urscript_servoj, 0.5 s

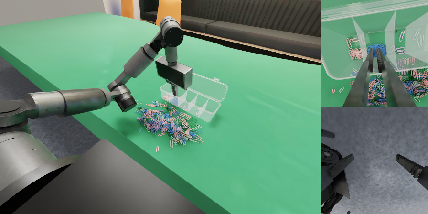R joints 68 -80 -88 -82 8 55 -5, 180 -378 -498, 10 -5 -99, 5 -100 6, 92. L joints -152 -86 126 -88 -40 124 -35, 606 277 43, 19 -5 -98, -22 -98 1, 7. Torso joints 344. Base. Head 35 42. Camera 130 32 447, 61 43 -67, 57 -82 0
servoj([1.1864, -1.4005, -1.5390, -1.4281, 0.1384, 0.9533, -0.0830]) # right
rq_move(0) # right
servoj([-2.6605, -1.4981, 2.1925, -1.5431, -0.7017, 2.1652, -0.6119]) # left
rq_move(234) # left
set_torso([0.344])
set_base([0.000, 0.000, 0.0000])
set_head([0.6112, 0.7315])

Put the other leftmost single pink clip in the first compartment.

servoj([-2.6430, -1.5055, 2.1765, -1.5499, -0.6714, 2.1711, -0.5961]) # left
rq_move(205) # left
set_base([0.000, 0.000, 0.0001])
set_head([0.6095, 0.7312])
